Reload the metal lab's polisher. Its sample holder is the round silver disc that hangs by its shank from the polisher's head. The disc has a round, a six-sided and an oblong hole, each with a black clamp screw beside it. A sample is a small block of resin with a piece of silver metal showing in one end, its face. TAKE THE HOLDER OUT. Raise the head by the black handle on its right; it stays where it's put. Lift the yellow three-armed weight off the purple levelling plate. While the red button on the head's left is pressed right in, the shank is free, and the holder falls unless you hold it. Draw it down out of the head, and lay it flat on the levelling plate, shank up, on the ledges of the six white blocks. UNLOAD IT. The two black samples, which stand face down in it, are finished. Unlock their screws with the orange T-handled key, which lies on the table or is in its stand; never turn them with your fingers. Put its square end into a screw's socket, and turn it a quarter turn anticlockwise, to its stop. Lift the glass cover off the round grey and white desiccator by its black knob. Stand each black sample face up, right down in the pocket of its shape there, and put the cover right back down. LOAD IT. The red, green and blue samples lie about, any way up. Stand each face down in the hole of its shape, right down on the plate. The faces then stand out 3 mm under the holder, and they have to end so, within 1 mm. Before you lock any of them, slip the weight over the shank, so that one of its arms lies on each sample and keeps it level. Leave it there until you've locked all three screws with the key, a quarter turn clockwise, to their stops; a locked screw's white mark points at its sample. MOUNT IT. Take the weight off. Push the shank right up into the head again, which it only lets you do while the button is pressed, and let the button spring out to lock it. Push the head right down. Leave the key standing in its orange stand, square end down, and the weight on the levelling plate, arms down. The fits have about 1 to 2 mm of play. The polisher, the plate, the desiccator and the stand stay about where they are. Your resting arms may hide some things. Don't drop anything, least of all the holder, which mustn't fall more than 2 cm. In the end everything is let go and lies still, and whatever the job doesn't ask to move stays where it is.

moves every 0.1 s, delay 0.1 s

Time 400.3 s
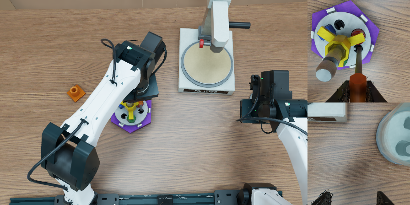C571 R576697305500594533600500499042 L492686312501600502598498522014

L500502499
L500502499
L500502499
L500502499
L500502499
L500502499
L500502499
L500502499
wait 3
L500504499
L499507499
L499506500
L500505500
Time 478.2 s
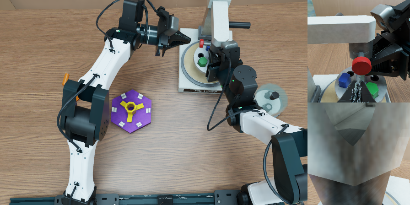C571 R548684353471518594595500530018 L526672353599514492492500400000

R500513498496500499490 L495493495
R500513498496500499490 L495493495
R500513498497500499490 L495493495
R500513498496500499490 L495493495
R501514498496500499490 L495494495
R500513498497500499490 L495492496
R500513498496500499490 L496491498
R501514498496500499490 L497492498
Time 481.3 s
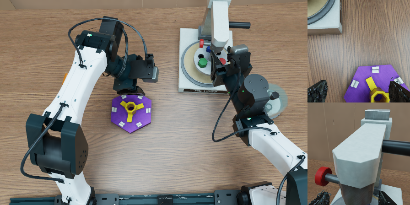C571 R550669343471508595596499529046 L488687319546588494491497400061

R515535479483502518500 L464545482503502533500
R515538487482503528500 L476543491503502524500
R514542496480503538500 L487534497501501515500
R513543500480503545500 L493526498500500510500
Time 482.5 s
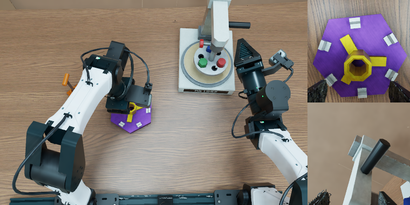C571 R562657345483490598530594515046 L480701313520598496489498401061

R510537527484505532500 L500506501500500503500
R508540530484504522500 L500506501500500503500
R506542527486503512500 L500506501500500503500
R504543521487502506500 L500506500499500503500
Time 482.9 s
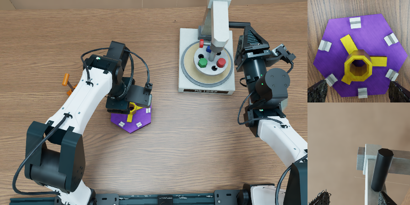C571 R564654354488488599503599512046 L480701313520598496489498401061

R503546513487502503500 L500505500
R503546507487501501500 L500505500
R504545504487501500500 L500505501
R503545504487501500500 L500505500
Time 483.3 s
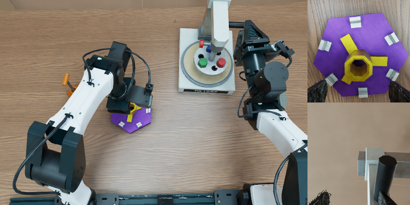C571 R564654356489489599500599511046 L480702313519598496489499401061

R502545504487501499500 L500505500
R502546504487501499500 L500504500
R503546504487501499500 L500504500
R504547504487501499500 L500505500
R503547504487501499500 L500505500
R503547504487501499500 L500505500
R502547503487501499500 L500505500
R503547504487501499500 L500505500
R503547504487501499500 L500504500
R503547504487501499500 L500504500
R503547504487501499500 L500504500
R503547504487501499500 L500504500
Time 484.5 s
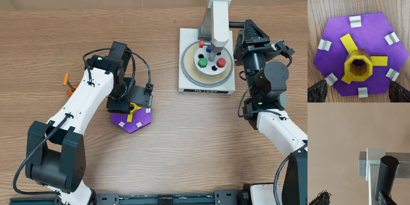C571 R564655356489489599500599511046 L480702313518598496489498401061

R502541502488501499500 L500504500
R502531499491501499500 L500504500
R502521497494501499500 L500504500
R502517497496500499500 L500503500
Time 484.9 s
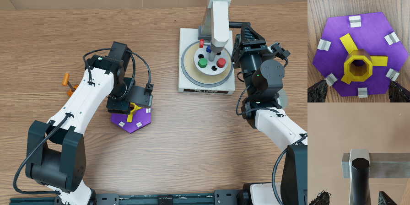C571 R564661357489495599501600505046 L480702313518598496489497401061

R502518497495500500500 L500501501
R501518497495500500500
R501517497496500500500
R501517497496500499500
R501517497495500499500
R502517497496500499500
R501516497496500500500
R501517501496500500500
R502517504496500500500
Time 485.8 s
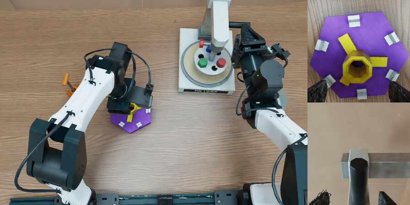C571 R564662357489496599501600504046 L480703313518598495489497401061

R502516511496501499500 L501498501
R502511516497501499500 L501498501
R502505518 L501499501
R502503517 L501498502
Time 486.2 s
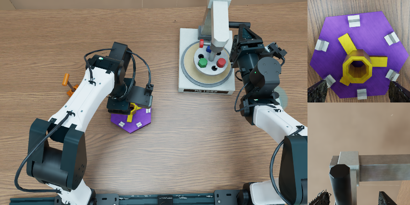C571 R564666362489499599501600501046 L480703313518598495489497401061

R502503512 L501498501
R503504509 L501498501
R503503505 L501498502
R503504504 L501498501
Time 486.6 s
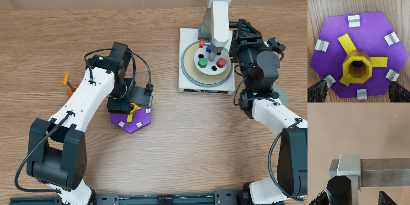C571 R564665364489499599501600501046 L480703313518598495489497401061

R503504503499501500460 L501498502
R502504502499501500460 L501498502
R503509502497501499477 L501498502
R503512501496501499483 L501498502
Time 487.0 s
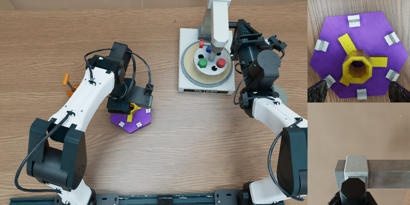C571 R564663365489496599501600504018 L480703313518598495489497401061

R502511501496501499483 L501498502
R502511501496500500483
R503511501496501500490
R502511501496501499490
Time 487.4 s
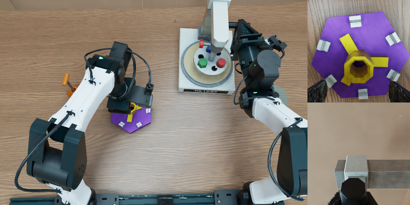C571 R564663365489496599501600504018 L480703314518598495489497401061

R502511501496500499490
R503511501496501499490
R502511501496501499490
R502511501496501500490
R503511501496501500490
R503511501496501499490
R503515501495501499490
R502519501494501499490
R503530500492500499490
R503541499489501499490
R503555498486501499490
R503568496483500499490
R503580494480500499490
R503587492477500499490
R503592489475500498490
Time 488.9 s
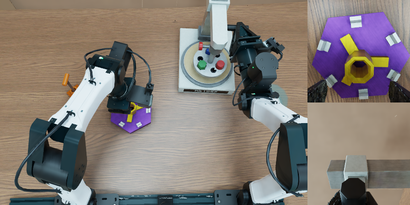C571 R564668365489498599501600502018 L480703314518598495489497401061

R503597486473500498490
R503599484474500499490
R503598482475501499490
R503598481475501499490
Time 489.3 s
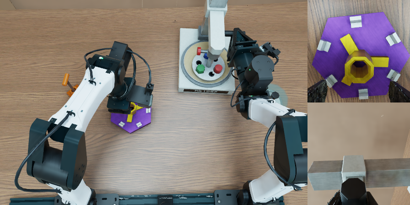C571 R564674365489500599501600500018 L480703314518598495489497401061

R503596481475500498490
R503595481474500498490
R503595481473500498490
R503595481472501499490
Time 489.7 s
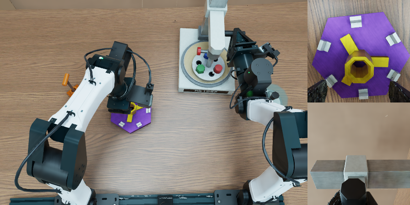C571 R564674365489497599501600503018 L480703314518598495489497401061

R503595481472501499490
R503595481472501498490
R503595481472501498490
R503595481472500498490
R503595481472501498490
R503591482473500499490
R503586483474501499490
R502574485478500499490
R502562488481500499490
R502549491485500499490
R501542493488500499490
R501532495491500499490
R501521498494500500490
R500518499495500500490
R500514500496500500490
R500514500496500500533
R500515500496500500533
R500514500496500500524
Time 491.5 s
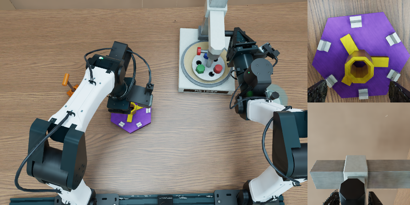C571 R564675365489497599501600503049 L480703314518598495489497401061

R500512499496500500500
R500510499497500500500
R500510499497500500500
R500510499
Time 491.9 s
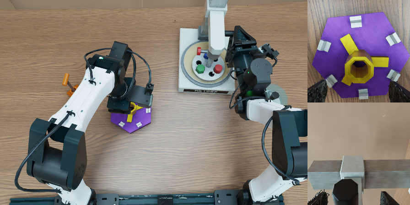C571 R564675365489498599501600502049 L480703314518598495489497401061

R500510499
R501510493497500500500
R502509486
R504509472497500500500
R505504460
R506500462
R505500469
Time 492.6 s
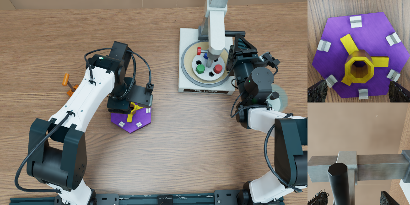C571 R565677356490501599501600500049 L480703314518598495489497401061

R503500481
R501500488
R500500493
R500500493
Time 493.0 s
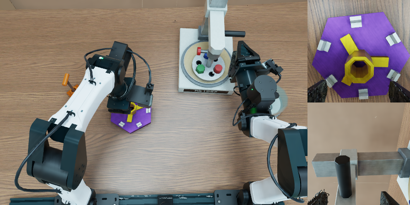C571 R566677353490500600501600500049 L480703314518598495489497401061

R500500493
R500500493
R500500493
R500500493
R500500495
R500500497
hold
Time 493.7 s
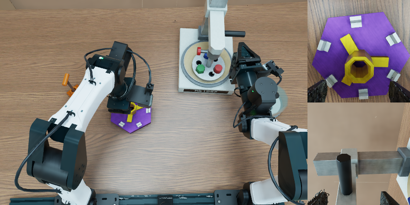C571 R566677352490500600501600500049 L480703314518598495489497401061

hold
hold
hold
hold
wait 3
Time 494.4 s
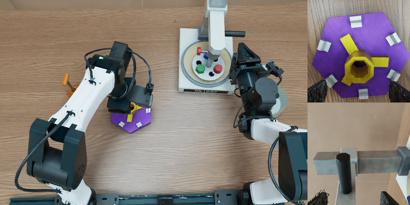C571 R566677351490500599501600500049 L480703314518598495489497401061

hold
hold
hold
hold
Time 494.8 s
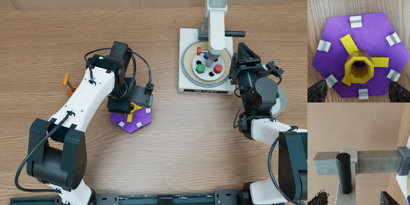C571 R566677351490500599501600500049 L480703314518598495489497401061

hold
hold
hold
hold
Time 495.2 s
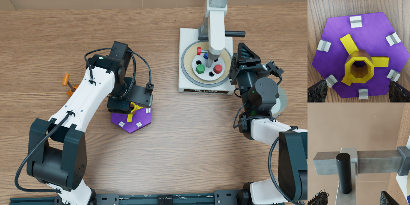C571 R566677351490500599501600500049 L480703314518598495489497401061

done
